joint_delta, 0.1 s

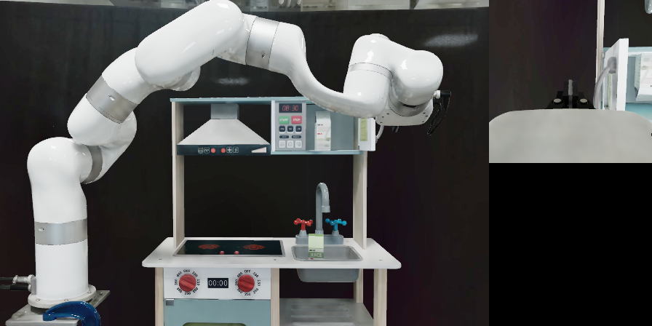R joints -11 44 4 118 73 83 76, 701 144 315, 17 95 -26, -98 17 0, 0. Camera 385 -857 269, -3 100 -4, 100 3 -1

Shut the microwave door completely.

R497497501496495519494501
